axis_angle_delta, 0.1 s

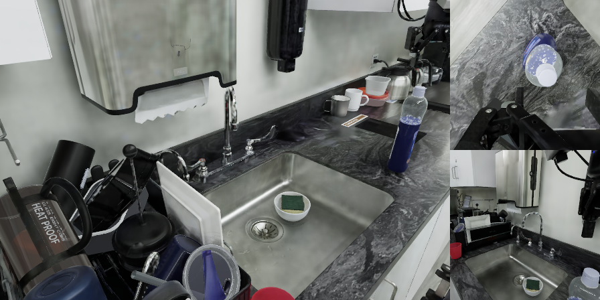R 438 -455 479, 0 0 -100, 70 71 0, 70. Camera 167 522 668, 67 -57 -47, -66 -75 -2

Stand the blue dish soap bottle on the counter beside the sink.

position: 0.2 -0.1 0.1; gripper: 7.1
